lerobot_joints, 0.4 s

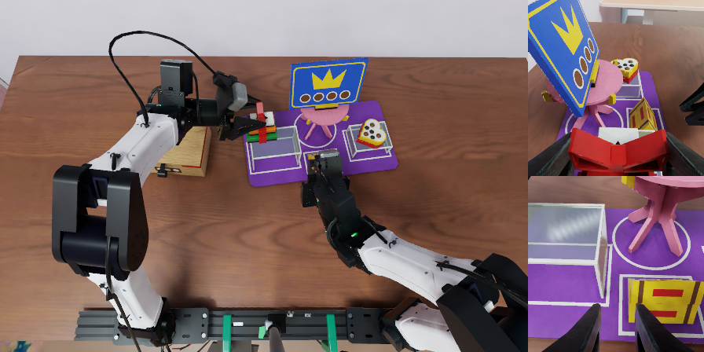R joints 35 88 26 29 21 14, 342 -90 103, 85 14 -50, 15 -99 -1, 22. L joints -7 114 78 -9 70 44, 434 43 200, 14 -96 -25, -99 -14 -1, 50. Camera 67 36 793, 35 -1 -94, 0 -100 1
{"right_j1.pos": 35.0, "right_j2.pos": 87.8, "right_j3.pos": 26.1, "right_j4.pos": 28.9, "right_j5.pos": 21.1, "right_j6.pos": 14.4, "right_grip.pos": 23, "left_j1.pos": -7.4, "left_j2.pos": 114.0, "left_j3.pos": 78.1, "left_j4.pos": -9.4, "left_j5.pos": 69.8, "left_j6.pos": 43.9, "left_grip.pos": 52}

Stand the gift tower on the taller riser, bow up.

{"right_j1.pos": 28.5, "right_j2.pos": 70.9, "right_j3.pos": 26.7, "right_j4.pos": 10.3, "right_j5.pos": 12.0, "right_j6.pos": 8.5, "right_grip.pos": 23, "left_j1.pos": -11.3, "left_j2.pos": 111.9, "left_j3.pos": 73.9, "left_j4.pos": -1.0, "left_j5.pos": 66.4, "left_j6.pos": 35.7, "left_grip.pos": 9}
